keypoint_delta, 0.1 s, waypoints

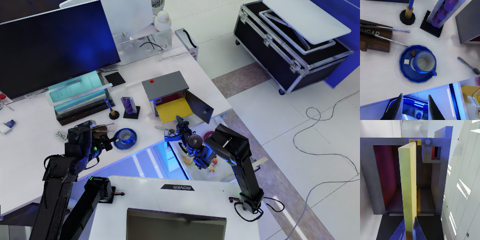R 8 772 456, -38 1 92, 0 -100 1, 7. L -281 691 294, 6 77 64, 92 -29 27, 28. Camera 873, 2 87 50, 100 -2 0

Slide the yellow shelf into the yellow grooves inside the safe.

R497499509499493500499506500 L500500499505500501497502499
